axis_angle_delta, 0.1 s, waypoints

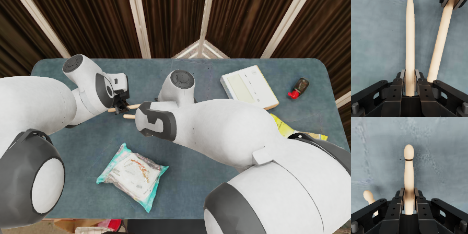R 541 67 41, 2 25 -97, -100 2 -2, 15. L 583 220 44, 5 -25 -97, -98 -22 1, 15. Camera 212 -16 876, 37 3 -93, 5 -100 -1

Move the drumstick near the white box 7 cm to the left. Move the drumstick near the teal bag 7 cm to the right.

right position: -0.7 2.0 0.7; rotation: -0.34 0.59 -0.73 1.5; gripper: 0.0
left position: 0.3 -2.3 0.5; rotation: 0.06 -0.05 -1.00 8.5; gripper: 0.0
